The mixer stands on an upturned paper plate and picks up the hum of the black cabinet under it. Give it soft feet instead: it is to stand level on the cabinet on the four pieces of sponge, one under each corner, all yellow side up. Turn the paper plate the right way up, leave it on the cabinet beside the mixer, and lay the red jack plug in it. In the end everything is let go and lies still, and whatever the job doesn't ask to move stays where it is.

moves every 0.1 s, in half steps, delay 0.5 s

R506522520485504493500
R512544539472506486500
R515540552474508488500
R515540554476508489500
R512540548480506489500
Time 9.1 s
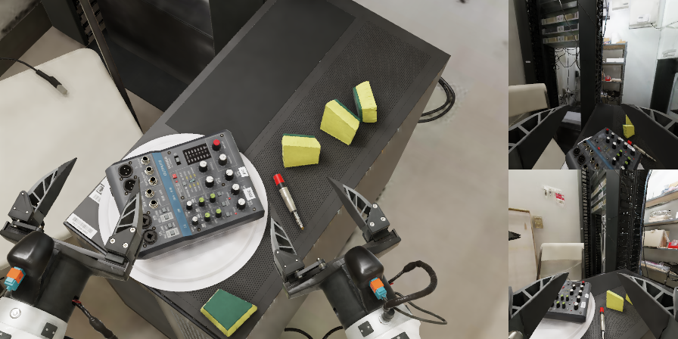C565 R517678328456501590590501544079e588649209 L460661328533499594594495467080e469655194

R512540550479506491500
R513546552475506490500
R512538550479506491500
R508534547483504492500
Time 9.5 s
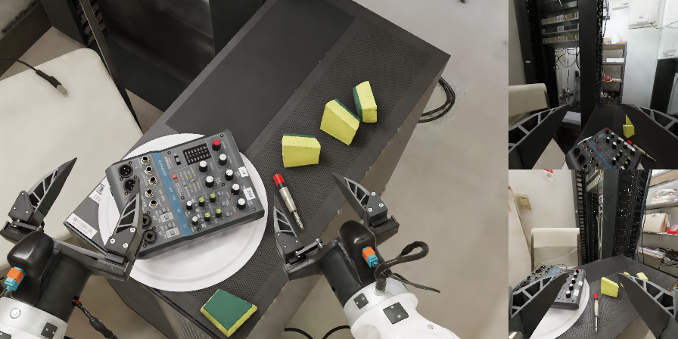C565 R519687334460521589591501541079e587651213 L460661328533499594594495467080e469655194

R505534540483504492500
R506526536485504495500
R504520530488504497500
R505516524491504496500
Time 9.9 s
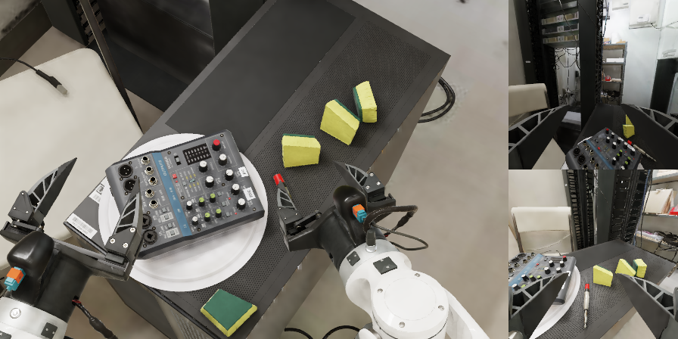C565 R521697344466539586593500537079e583655222 L460661328533499594594495467080e469655194

R503512515495502497500
R501508513492502498500
R500512510488502497500
R499506514489502495500
